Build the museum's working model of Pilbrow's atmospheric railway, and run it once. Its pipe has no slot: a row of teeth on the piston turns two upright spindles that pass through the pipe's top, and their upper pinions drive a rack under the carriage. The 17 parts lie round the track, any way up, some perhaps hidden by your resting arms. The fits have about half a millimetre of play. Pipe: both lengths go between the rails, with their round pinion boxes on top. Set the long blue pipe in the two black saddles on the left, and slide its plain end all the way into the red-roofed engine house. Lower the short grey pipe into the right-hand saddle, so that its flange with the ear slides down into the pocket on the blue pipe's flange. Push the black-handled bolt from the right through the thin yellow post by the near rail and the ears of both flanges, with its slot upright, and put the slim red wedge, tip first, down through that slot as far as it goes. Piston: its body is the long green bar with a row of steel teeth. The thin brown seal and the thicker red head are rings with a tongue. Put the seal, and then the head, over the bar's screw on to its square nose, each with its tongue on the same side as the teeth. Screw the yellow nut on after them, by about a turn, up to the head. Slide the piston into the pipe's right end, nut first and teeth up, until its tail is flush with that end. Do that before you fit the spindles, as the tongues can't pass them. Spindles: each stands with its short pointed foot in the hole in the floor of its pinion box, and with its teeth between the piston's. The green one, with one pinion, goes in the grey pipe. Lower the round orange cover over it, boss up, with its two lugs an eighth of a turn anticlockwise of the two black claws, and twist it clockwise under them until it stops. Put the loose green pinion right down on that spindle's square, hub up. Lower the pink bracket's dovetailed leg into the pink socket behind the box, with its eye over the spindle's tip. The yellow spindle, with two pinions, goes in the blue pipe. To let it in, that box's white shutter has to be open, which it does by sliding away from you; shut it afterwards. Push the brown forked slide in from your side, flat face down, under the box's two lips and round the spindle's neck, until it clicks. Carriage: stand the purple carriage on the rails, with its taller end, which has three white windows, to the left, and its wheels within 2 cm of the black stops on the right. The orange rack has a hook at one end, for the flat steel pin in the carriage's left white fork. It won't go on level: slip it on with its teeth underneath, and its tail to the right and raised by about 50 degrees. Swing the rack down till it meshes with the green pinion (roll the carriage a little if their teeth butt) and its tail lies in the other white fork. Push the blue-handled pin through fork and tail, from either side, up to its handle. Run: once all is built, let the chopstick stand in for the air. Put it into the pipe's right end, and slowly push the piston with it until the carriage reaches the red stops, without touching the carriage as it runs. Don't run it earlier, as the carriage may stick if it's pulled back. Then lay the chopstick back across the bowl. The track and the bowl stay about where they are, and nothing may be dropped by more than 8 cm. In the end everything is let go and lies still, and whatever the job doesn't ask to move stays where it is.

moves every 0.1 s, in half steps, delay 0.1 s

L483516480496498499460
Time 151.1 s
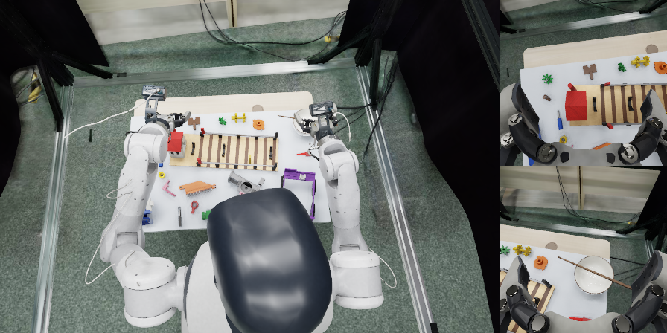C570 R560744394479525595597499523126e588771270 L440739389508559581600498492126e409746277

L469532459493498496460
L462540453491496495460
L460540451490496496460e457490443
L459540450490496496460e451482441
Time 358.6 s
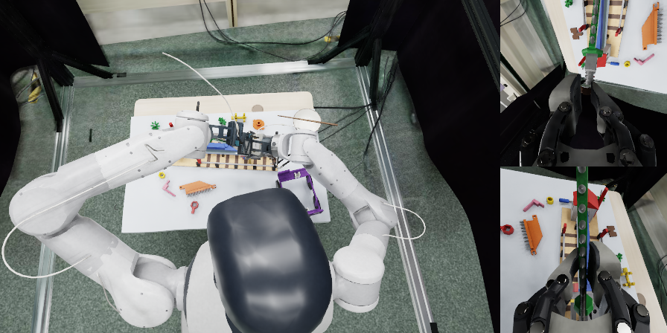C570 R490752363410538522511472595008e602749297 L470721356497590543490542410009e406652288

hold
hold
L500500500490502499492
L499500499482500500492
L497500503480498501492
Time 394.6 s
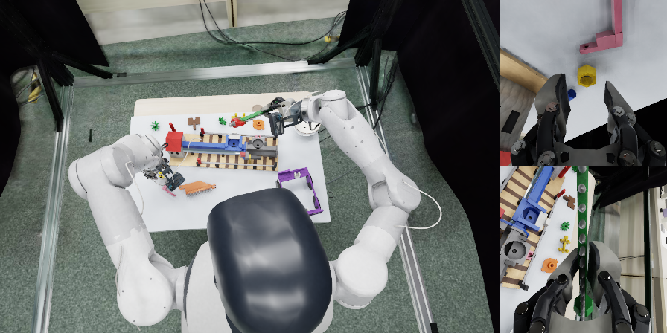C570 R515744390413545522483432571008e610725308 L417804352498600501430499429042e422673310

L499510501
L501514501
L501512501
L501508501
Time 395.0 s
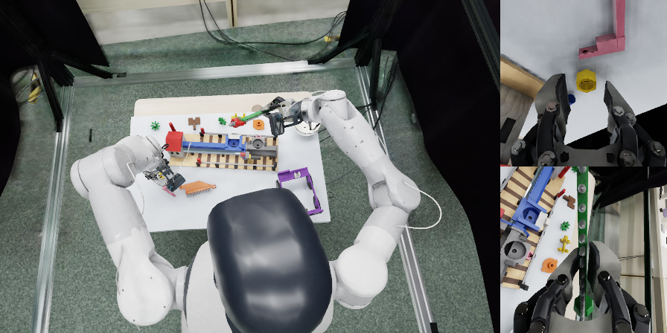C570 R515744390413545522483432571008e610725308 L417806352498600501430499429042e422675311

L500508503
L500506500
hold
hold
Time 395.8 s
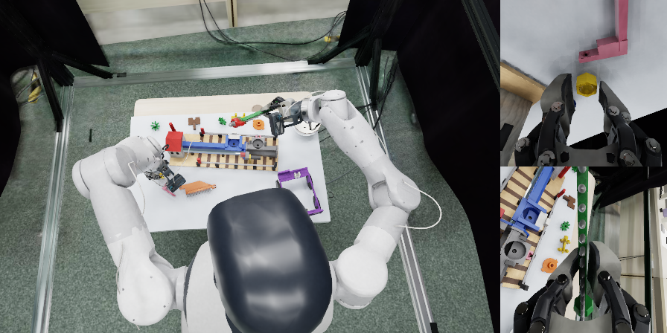C570 R515744390413545522483432571008e610725308 L417808353498600501430499429026e422676311

L500500500500500500478
L500500500500500500478
L500500500500500500478
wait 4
L503476500
L503452500
L523428507508504491490
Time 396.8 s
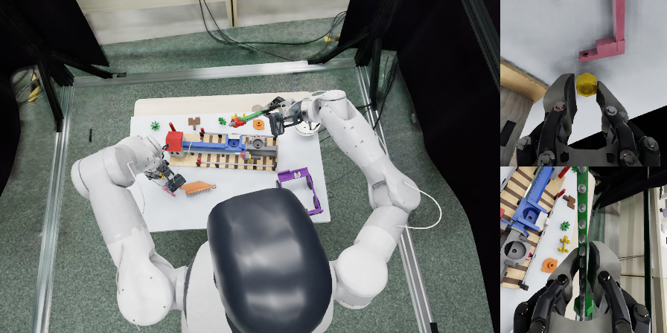C570 R515744390413545522483432571008e610725308 L417806352498600500430499429023e422675311

L543416509517508483490
L560412511521510479490
L566412510523512477490
L571412510523512477490e462446440
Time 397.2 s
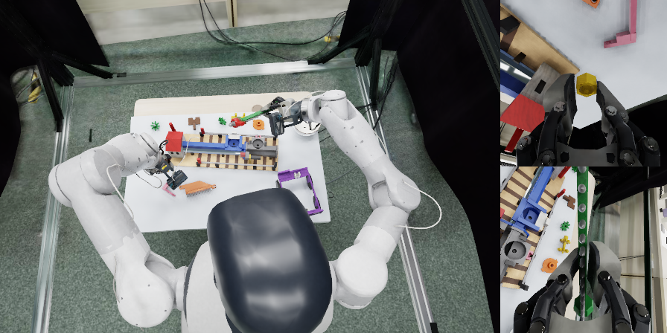C570 R515744390413545522483432571008e610725308 L427789354510599512426516434023e418661302

L573412511523512477490e462454440
L577414512526512477490
L574414513527512479490
L574414510524512479490
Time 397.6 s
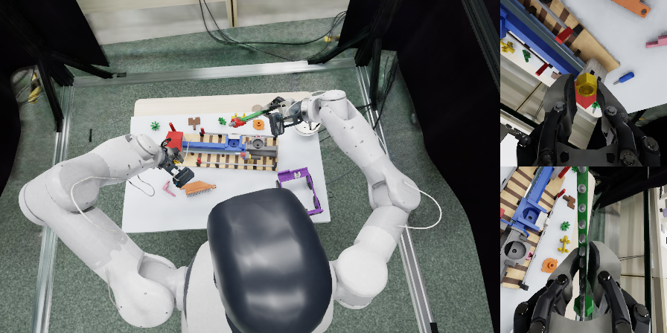C570 R515744390413545522483432571008e610725308 L442772356527592527425538445023e411652292

L574414510526510480490
L574414510527510481490
L574414507526510480490
L574414510527510481490e474496460
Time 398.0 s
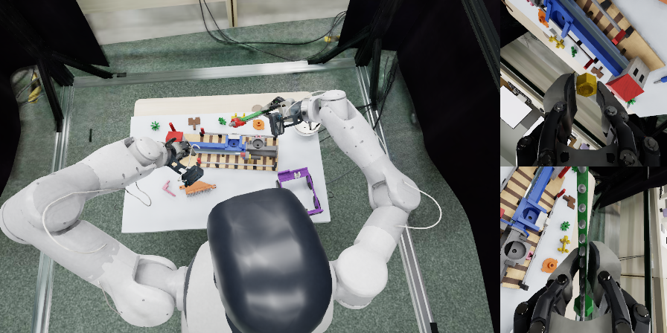C570 R515744390413545522483432571008e610725308 L457755359542581541429557459023e407647282

L574414510527510481490e474500466
L576414508529510480490
L573414508529510483490
L576416508527510484490
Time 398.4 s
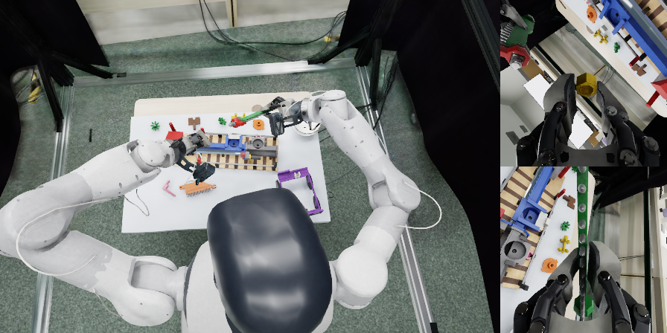C570 R515744390413545522483432571008e610725308 L471738361555565552435573477023e404646277

L576418511529508483490
L569434510525508484490
L560452511519506488490
L539480510510504495490
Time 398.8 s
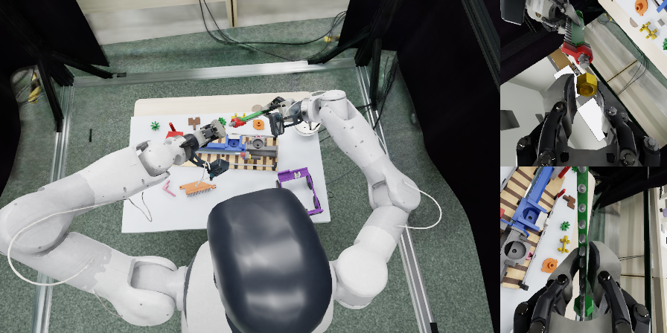C570 R515744390413545522483432571008e610725308 L486723364564547560444583495023e404646276

L522500506
L512504508e501508514
L510504509e501508514
L512504511
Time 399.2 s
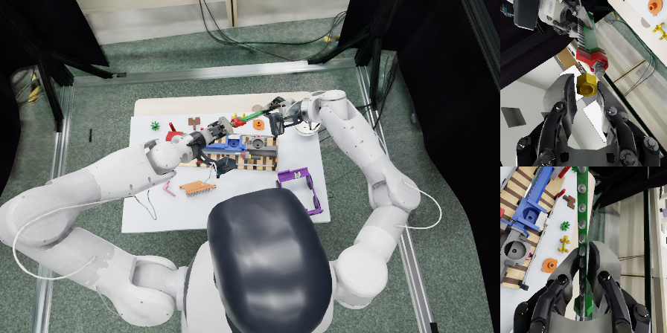C570 R515744390413545522483432571008e610725308 L490722365566545560445583498023e406646279

L509502508
L504500504
hold
hold
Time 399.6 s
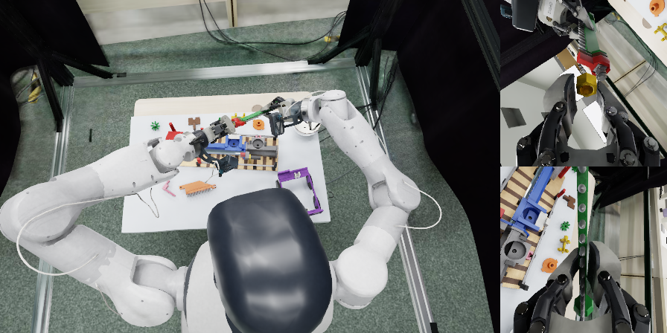C570 R515744390413545522483432571008e610725308 L491722366566545560445583498023e406647281

hold
L496506499499498499490
L493512499498496496490
L491514498
L491516498497498497490
L490514499
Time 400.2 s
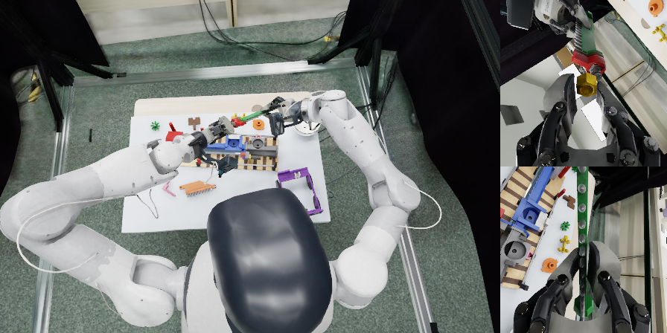C570 R515744390413545522483432571008e610725308 L490724366565544561446584496023e406648282

L490514499497496497490
L493510499
L497506497
L499504499
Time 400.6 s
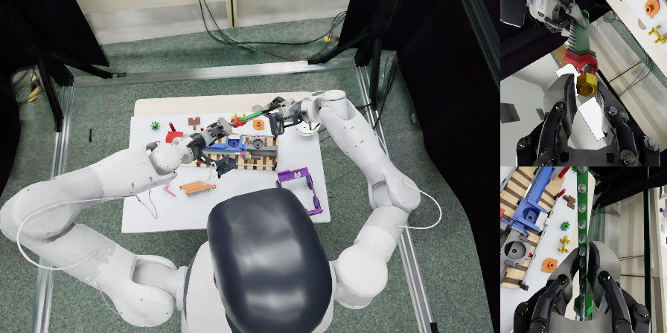C570 R515744390413545522483432571008e610725308 L489726366565544562448585494023e405649282

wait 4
L499502501503504503490
L499504504504508504490
L502504507502506504490
L505504507
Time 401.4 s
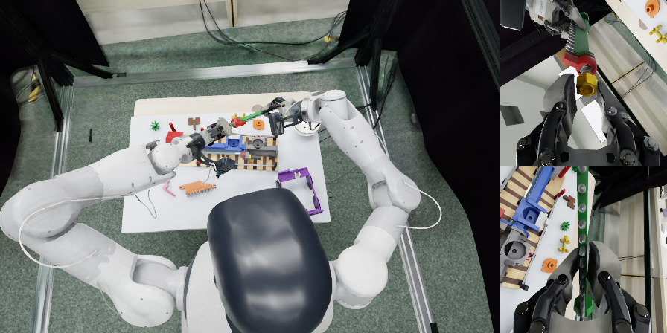C570 R515744390413545522483432571008e610725308 L489727367566544561446584497023e405649283

L507504507
L509506508
L508504509
L507504507
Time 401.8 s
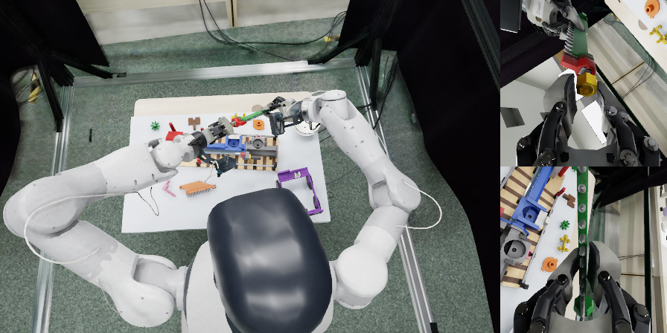C570 R516745391414546522483432571008e610725308 L490728368566545560445584497023e407649285

R496498496 L500500500
R493496493 L500500500
R493496493
R494496495
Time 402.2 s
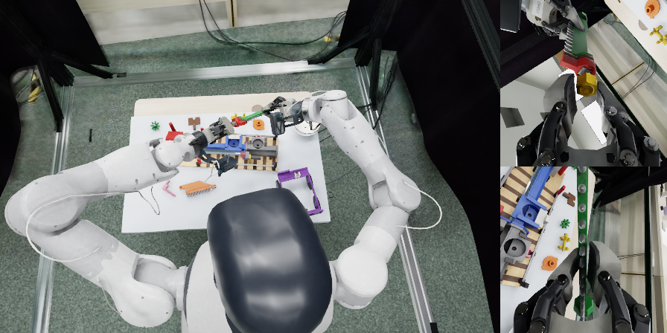C570 R516745391414546523483432572008e610725308 L490728368566545560446584497023e407649285

R494494495
R494494495
R494494495 L501500501510506509490
R494494495 L501500501522514520490
R493494493 L500498500527516521490
R491494495 L500498500525516520490
R491494495 L501498499524516521490
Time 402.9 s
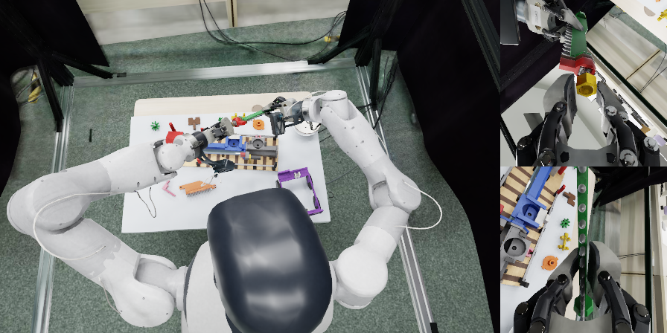C570 R516745391414546523483432572008e610725308 L490729369566544561436575515023e410648286

R493494493 L503498500525516523490
R493494493 L503498500527516521490
R491494495 L504498498527516521490
R494496498 L499502499525516523490
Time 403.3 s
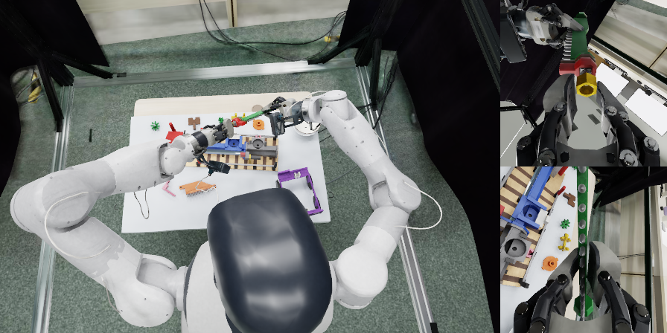C570 R516745390414546522483432571008e610725308 L491728369567542561428559537023e414645287

L497502500525516523490
L497502500525514523490
L499502501525514523490
L497502500524514521490e509496502
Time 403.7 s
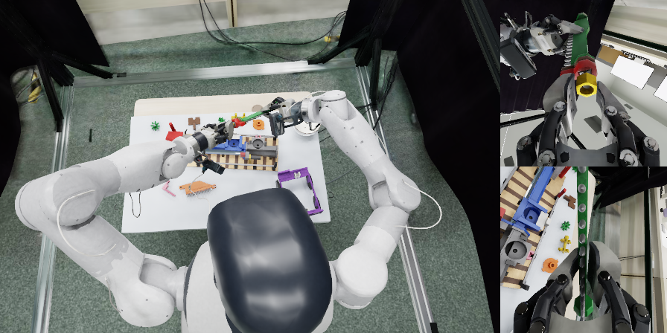C570 R515745390413545522482432571008e610725308 L491728369567541561426541553023e417643287

L497502500524516521490e507496501
L499500501525516523490
L499502501525514523490
L497502500525514523490
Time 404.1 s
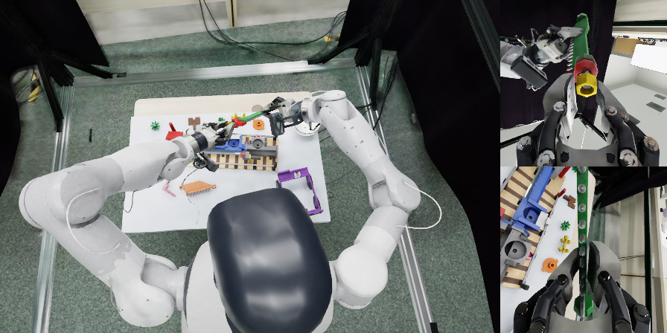C570 R515744390414545522482432571008e610725308 L491728369568540561429515569023e420642288

L497502500525516523490
L497502500525516523490
L499502501525514523490
L499502501525514523490
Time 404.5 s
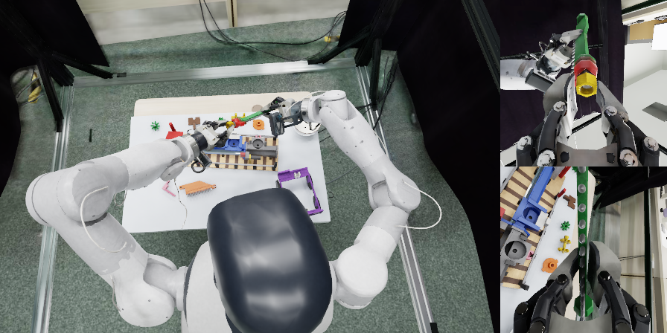C570 R515744390414545522482432571008e610725308 L491728369569539561438490578023e424641289

L497502500525516523490
L497500500515508513490
hold
hold
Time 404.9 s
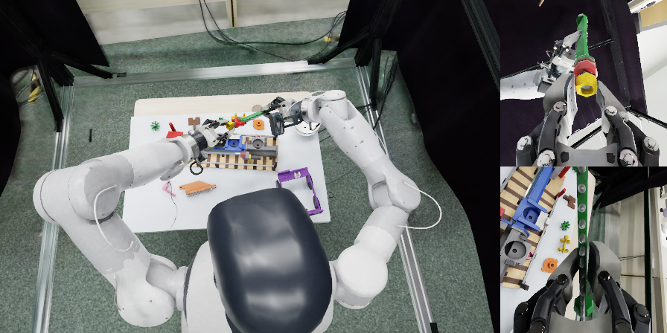C570 R515744390414545522482432571008e610725308 L492728369570539560446472580023e428640289

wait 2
L497502500500500500522
L497502500500500500522
L500502500500500500518
hold
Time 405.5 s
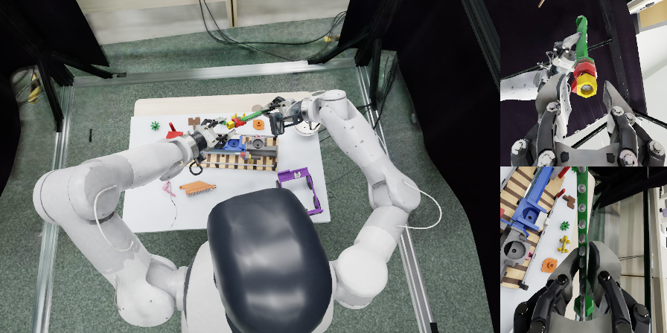C570 R515744390413545522483432571008e610725308 L491729369569539561446472579042e428640289

hold
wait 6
L493496496501506501500
L488494492503510503500
L481492497504508501500
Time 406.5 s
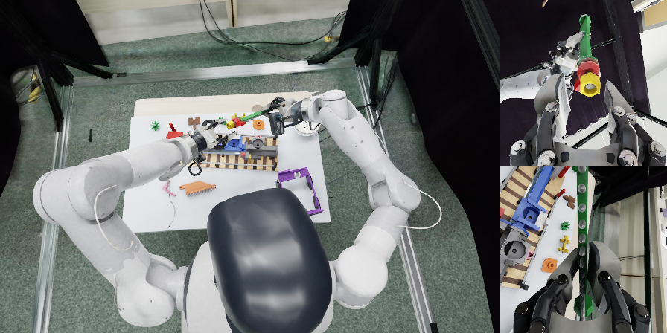C570 R515744390413545522483432571008e610725308 L491729368571539558449471581043e428640289

L487494499504506501500e534488501
L493498502473486479500e520492499
L496502502441470458500
L500496497435466447500
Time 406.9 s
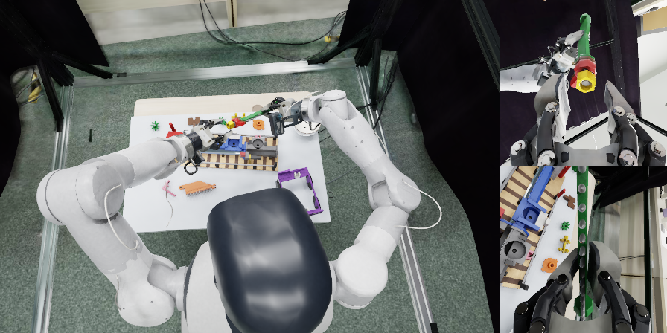C570 R515744390413545522483432571008e610725308 L489728367572539557442488581043e429639289

L503496497435466447500
L503498497435468447500
L504498498435468447500
L503498500435466447500
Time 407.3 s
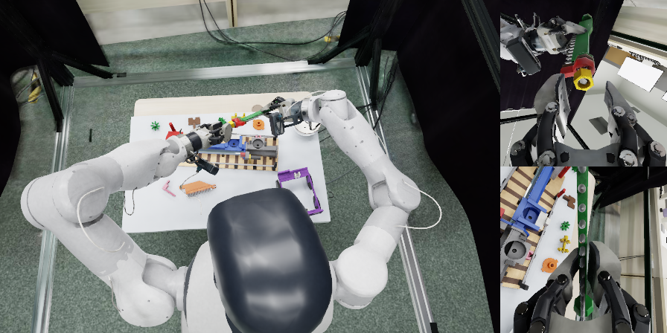C570 R515744390413545522483432571008e610725308 L489728368572539557431550553043e421642287

L504496498435466447500
L504496496436466446500
L504496496436466446500e437540490
L504498496433468446500
